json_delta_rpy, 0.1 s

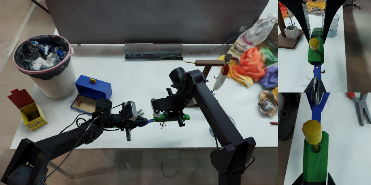R 373 -99 159, -8 30 -95, 97 23 -2, 24. L 348 -2 157, 20 -94 -26, -98 -22 4, 3. Camera -1 6 867, 57 2 -82, 5 -100 1

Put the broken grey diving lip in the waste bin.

{"right": {"position": {"x": 0.1, "y": 0.2, "z": 0.5}, "grip": 0.00}, "left": {"position": {"x": 0.8, "y": -2.8, "z": 0.3}, "grip": 0.00}}
